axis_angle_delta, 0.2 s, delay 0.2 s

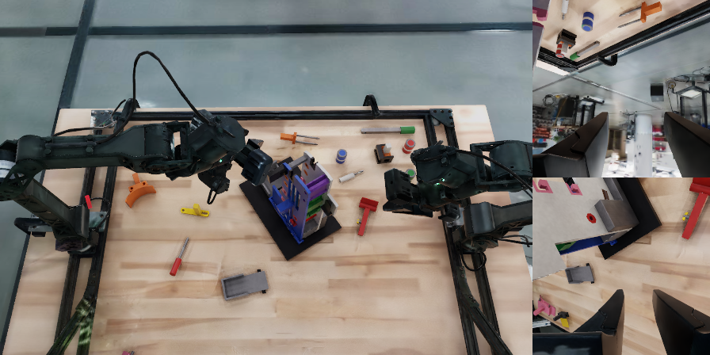R 9 -236 219, 2 58 -82, -3 -82 -58, 19. L 139 47 280, 57 -57 -60, 67 74 -7, 37. Camera -310 11 1041, 43 1 -90, 0 -100 -1

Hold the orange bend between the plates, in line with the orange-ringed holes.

right position: 0.0 0.0 0.0; rotation: 0.72 -0.65 0.25 0.1; gripper: 2.0
left position: 2.0 1.0 -1.6; rotation: 0.61 0.55 0.57 4.2; gripper: 3.7
